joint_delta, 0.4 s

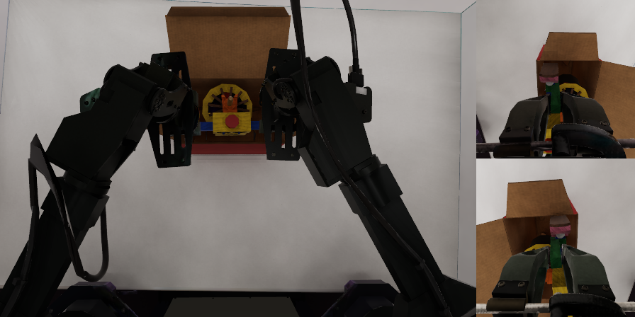R joints 27 18 -22 2 91 121, 401 -66 300, 2 7 -100, -100 5 -2, 12. L joints -27 15 -19 -4 88 -121, 398 64 303, 5 -12 -99, 100 2 5, 12. Camera 298 -4 854, 7 -1 -100, -1 -100 1

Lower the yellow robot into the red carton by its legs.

R528514477517509506488 L475517480485508488488
